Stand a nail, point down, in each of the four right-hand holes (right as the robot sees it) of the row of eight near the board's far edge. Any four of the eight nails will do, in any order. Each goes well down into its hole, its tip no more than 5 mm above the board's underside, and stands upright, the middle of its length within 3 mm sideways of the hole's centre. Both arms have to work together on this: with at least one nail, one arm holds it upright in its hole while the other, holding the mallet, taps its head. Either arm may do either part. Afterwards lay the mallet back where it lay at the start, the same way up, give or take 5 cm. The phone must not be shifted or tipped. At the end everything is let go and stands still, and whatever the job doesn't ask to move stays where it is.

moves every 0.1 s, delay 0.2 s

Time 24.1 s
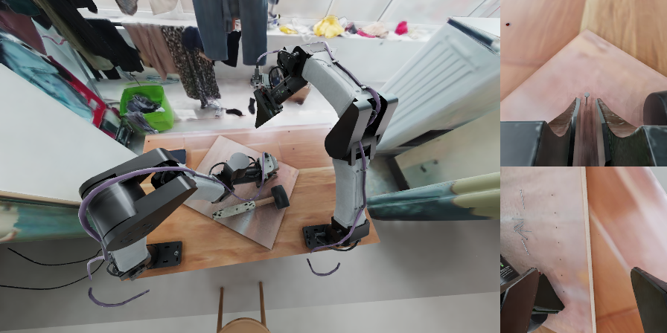C567 R511616344431570486541555573087 L531637297595522523524498403014

L484473498490486496500
L488473500486482495500
L489474500485480495500
L489477499483479495500
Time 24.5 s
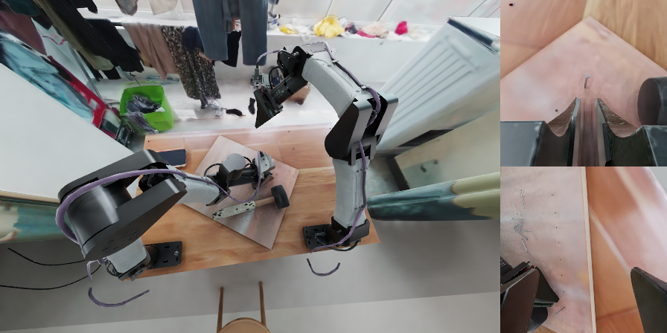C567 R511616344431570486541555573087 L526636296593526527531490405014

L490478497483479495500
L490479497482478495500
L488480497482478495500
L487482497482477495500
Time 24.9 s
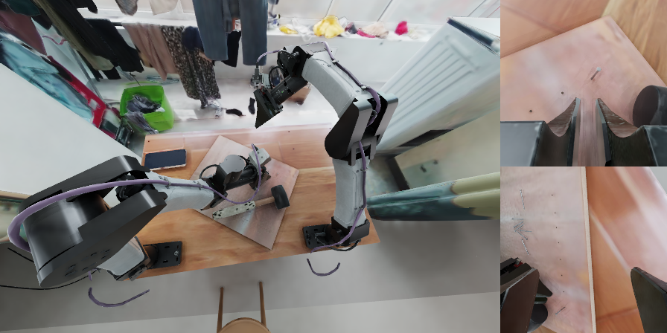C567 R511616344431570486541555573087 L522634296586532540549474417014

L486483497482477496500
L485484497482477496500
L485485496482478496500
L485485497482478496500
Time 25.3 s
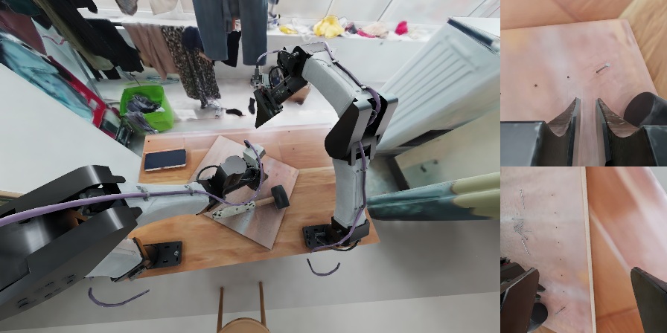C567 R511616344431570486541555573087 L519632295576541551565459435014

L486486496482478496500
L487485497482478496500
L489482498483477495500
L491479500484477494500
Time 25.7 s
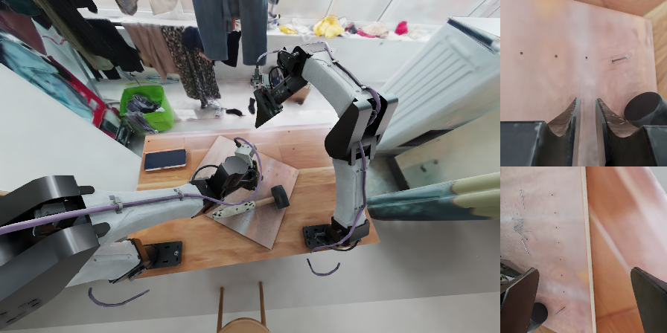C567 R511616344431570486541555573087 L513634294564553556577450460014

L491478500484477494500
L491479499484477494500
L491480499484478495500
L490482499484477495500
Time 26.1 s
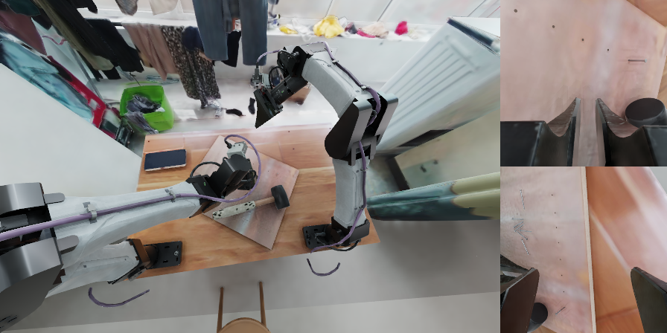C567 R511616344431570486541555573087 L509634293551564557583445488014

L489483499484477495500
L488483499484477496500
L488483499484477496500
L488483501484477496500
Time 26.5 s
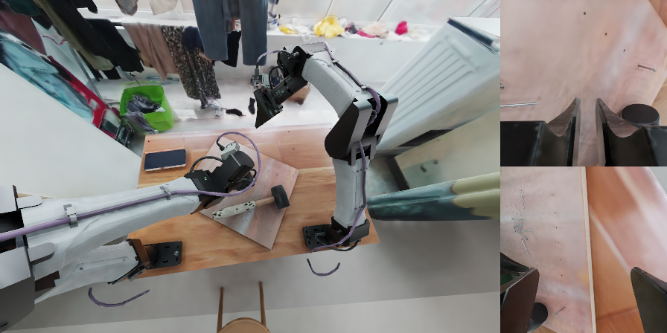C567 R511616344431570486541555573087 L506634291540575552582445515014

L486485502484476496500
L486488500483477496500
L487491498482477497500
L489493497481478497500
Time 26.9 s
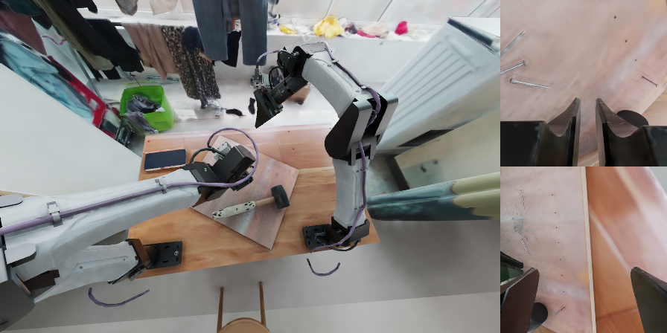C567 R511616344431570486541555573087 L502632292530584546576450542014

L490496495480479497500
L489500494479479498500
L489502492479479498500
L491502492479479498500
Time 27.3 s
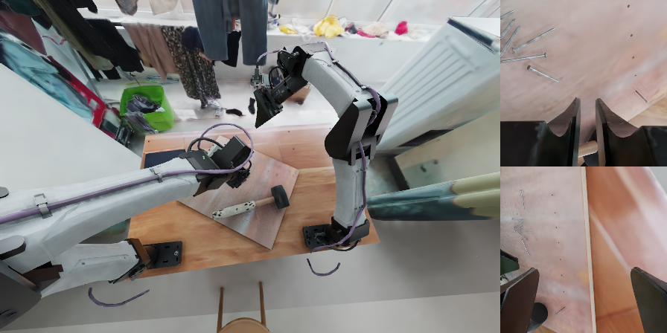C567 R511616344431570486541555573087 L498631292522590537563458565014

L492501492479479498500
L492502492478479498500
L492501492478479498500
L493502491478479498500
